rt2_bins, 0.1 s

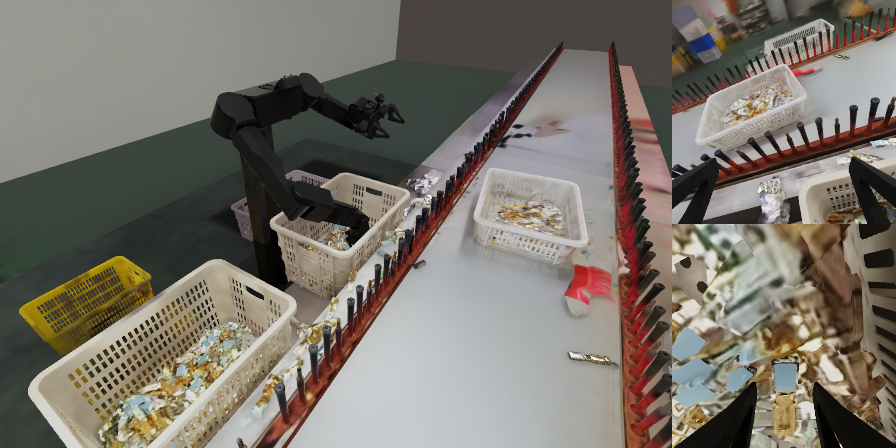R 515 6 72, 1 -1 -100, 91 -41 1, 43. L 534 218 547, 95 -1 -32, -12 -94 -31, 100. Base. Camera 1059 -971 980, -46 69 -56, 83 56 0

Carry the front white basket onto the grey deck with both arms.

0 122 128 134 129 129 126 144 124 129 117 122 137 131 23 128 128 128
